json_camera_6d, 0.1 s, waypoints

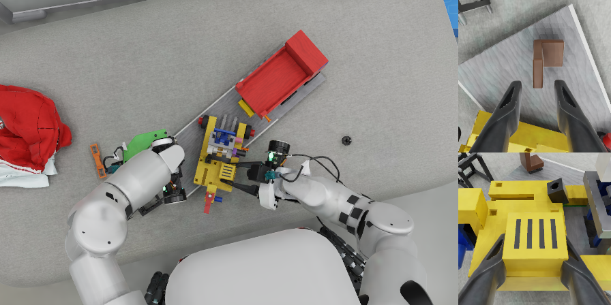R -1 40 972, -93 -16 33, 22 -96 16, 30. L -127 21 962, -11 9 99, -22 -97 6, 23. Camera 1023, 1 -9 -100
{"right": {"position": [-0.001, 0.040, 0.972], "rotation": [-0.288, -0.218, -0.933, 0.222, -0.962, 0.156], "gripper": 0.030}, "left": {"position": [-0.127, 0.021, 0.962], "rotation": [-0.968, 0.214, -0.131, -0.224, -0.973, 0.065], "gripper": 0.023}}

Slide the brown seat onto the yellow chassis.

{"right": {"position": [-0.001, 0.040, 0.972], "rotation": [-0.285, -0.222, -0.933, 0.234, -0.959, 0.157], "gripper": 0.000}, "left": {"position": [-0.127, 0.022, 0.969], "rotation": [-0.968, 0.213, -0.131, -0.223, -0.973, 0.066], "gripper": 0.022}}
